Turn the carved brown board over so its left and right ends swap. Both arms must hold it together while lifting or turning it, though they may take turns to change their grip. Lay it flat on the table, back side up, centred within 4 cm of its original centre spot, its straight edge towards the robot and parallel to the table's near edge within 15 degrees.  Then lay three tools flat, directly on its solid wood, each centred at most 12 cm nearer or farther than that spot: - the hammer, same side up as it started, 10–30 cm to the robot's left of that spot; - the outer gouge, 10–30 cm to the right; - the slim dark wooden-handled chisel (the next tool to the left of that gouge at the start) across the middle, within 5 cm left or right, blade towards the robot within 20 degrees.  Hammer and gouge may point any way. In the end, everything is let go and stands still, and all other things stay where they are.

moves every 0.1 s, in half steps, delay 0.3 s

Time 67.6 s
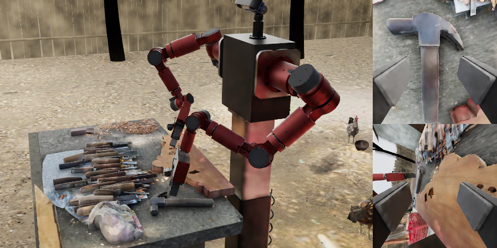C520 R482693717474546415472581552061e462609796 L485704618473596500498500600061e564664606

R378478569530488542500e514434562
R393476568525492537500e517444553
R411476560522494529500e516458544
R435482547516496521500e514468533
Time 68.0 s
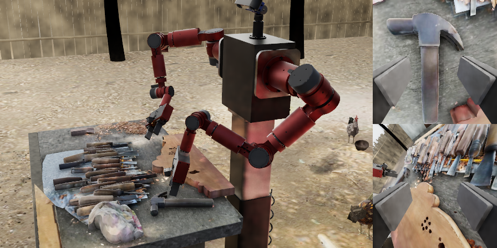C520 R455691730470555422439551560061e463592811 L485704618473596500498500600061e564664606

R460486528509500512500e509482518
R486496510e504494508
R497498501
hold
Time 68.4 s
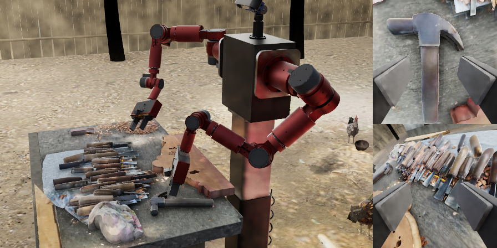C520 R439687741462559429428530563061e466584819 L485704618473596500498500600061e564664606

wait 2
R496502501e499500497
R483510500506500502500e498504495
R466520501512502502500e495506490
R448526503516504502500e493510485
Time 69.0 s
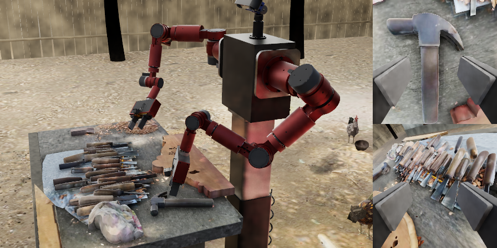C520 R438687742461560430428528564061e466583820 L485704618473596500498500600061e564664606

R433528504520506503500e491512482
R422528504520510503500e490516480
R416528509521512501500e490520475
R412526513524514498500e490520475
